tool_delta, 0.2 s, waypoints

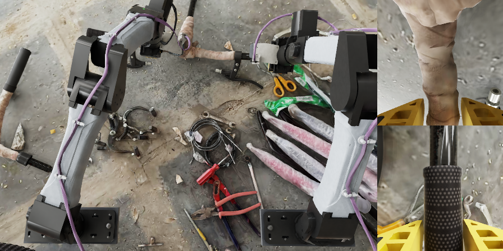R 262 830 435, -16 90 40, 4 -39 92, 31. L -113 867 495, -10 96 28, -13 26 -96, 29. Camera 921, 0 97 25, 100 0 0

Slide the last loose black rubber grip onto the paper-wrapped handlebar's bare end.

R529507515497497497497 L500502502499499498471
